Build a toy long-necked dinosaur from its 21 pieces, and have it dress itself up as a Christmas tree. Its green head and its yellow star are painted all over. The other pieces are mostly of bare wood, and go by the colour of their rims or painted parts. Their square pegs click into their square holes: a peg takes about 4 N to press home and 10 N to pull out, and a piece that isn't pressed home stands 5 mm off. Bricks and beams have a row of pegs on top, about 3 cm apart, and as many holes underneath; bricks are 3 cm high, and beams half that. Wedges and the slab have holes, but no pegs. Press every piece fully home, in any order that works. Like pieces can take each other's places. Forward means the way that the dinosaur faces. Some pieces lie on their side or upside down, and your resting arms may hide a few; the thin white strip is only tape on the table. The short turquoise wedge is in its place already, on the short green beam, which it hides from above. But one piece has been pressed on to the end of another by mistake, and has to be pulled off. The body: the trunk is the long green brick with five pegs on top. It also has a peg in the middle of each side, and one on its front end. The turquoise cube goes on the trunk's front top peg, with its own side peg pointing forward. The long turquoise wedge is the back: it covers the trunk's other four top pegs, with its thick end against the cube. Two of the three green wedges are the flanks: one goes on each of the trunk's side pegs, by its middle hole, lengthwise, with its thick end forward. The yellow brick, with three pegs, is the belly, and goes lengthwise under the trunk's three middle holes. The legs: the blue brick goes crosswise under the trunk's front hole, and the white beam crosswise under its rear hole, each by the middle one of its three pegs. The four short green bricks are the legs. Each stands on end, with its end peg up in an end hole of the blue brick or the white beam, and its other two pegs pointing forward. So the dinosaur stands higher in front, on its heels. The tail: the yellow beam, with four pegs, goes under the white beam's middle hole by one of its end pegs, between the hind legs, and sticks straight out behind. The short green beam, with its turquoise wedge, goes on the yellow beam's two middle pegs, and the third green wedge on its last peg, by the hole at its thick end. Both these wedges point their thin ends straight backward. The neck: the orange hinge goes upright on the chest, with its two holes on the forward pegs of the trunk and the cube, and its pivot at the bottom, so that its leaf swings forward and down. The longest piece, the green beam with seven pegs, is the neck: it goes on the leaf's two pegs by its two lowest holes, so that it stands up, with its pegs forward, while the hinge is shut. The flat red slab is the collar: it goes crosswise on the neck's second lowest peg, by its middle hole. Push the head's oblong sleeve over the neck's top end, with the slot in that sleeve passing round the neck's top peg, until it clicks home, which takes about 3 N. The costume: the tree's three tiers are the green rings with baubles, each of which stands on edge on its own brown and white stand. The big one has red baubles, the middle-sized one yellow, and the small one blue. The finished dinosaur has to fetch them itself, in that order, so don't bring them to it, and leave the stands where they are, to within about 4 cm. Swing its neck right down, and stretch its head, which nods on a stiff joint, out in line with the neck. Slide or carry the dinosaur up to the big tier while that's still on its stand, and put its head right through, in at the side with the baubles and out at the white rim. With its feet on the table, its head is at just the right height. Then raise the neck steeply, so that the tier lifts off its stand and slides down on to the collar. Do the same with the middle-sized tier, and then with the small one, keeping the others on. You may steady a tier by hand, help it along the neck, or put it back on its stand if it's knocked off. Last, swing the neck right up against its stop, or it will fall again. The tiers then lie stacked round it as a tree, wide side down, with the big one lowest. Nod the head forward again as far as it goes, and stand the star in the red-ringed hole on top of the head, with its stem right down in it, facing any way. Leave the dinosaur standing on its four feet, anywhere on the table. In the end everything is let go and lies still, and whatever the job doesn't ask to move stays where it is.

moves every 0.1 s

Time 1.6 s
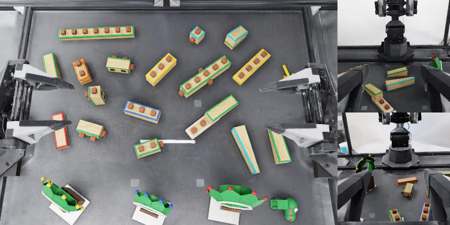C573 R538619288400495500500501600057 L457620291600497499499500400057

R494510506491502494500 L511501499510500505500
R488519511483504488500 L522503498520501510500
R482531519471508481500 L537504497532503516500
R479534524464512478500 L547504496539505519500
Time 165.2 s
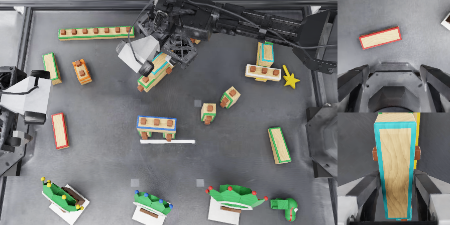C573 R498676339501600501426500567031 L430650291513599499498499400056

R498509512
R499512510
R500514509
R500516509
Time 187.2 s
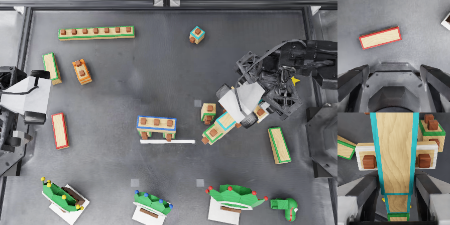C573 R550668308503600502437501578031 L430650291513599499498499400056

R495504510499501501490
R495506509
R495506508
R497505506
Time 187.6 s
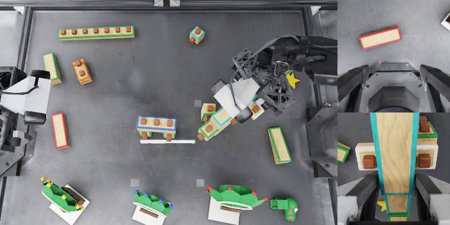C573 R548670310502600501438501578031 L430650291513599499498499400056

R498505506
R498507506
R498507506
R499505505
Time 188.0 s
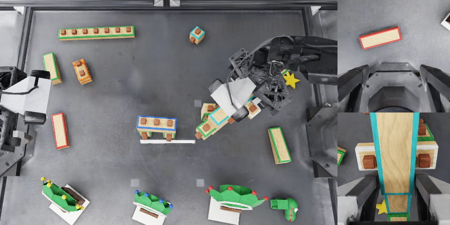C573 R547672312502600501438501578031 L430650291513599499498499400056

R501503504
R502502503
R502501503
R502501502
R502501502
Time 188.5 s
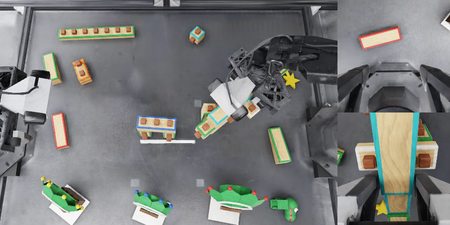C573 R547672312502600501438501578031 L430650291513599499498499400056

R502501502
R502501502
R502501501
R502501501
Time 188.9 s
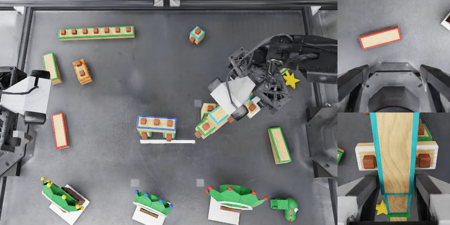C573 R547672312502600500438501578031 L430650291513599499498499400056

R502501501
R502500501
R503499501
R503499501
R503501500
R502502500
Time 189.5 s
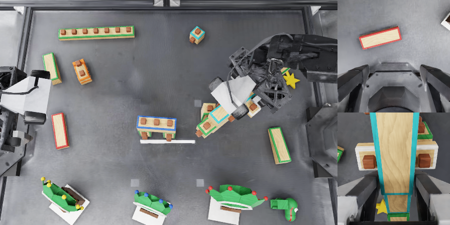C573 R547673313503600500438501578031 L430650291513599499498499400056

R501502500
hold
R500500498
R500500498
R500500498
R500500498
R500500498
hold
R499497497
R498494496
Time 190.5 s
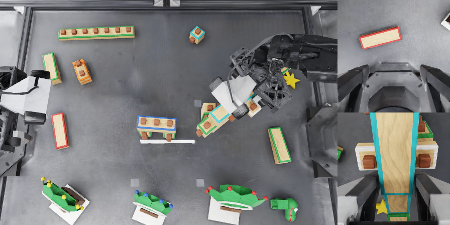C573 R548673313503600501438501579031 L430650291513599499498499400056

R498496496
R497497497
R496499498
R497499498
R497499498
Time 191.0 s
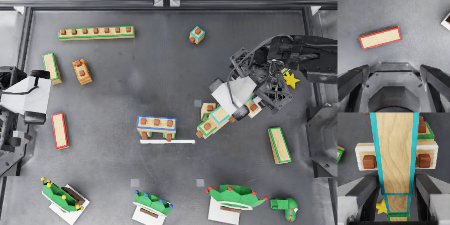C573 R548673312503600501438501578031 L430650291513599499498499400056

R497499499
R498499499
R498499499
R498499499
R498499499
hold
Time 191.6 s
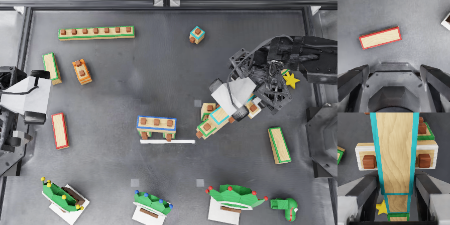C573 R547673312503600501438501578031 L430650291513599499498499400056

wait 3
R499500502
R498500502
R498500502
R499501502
R499502502
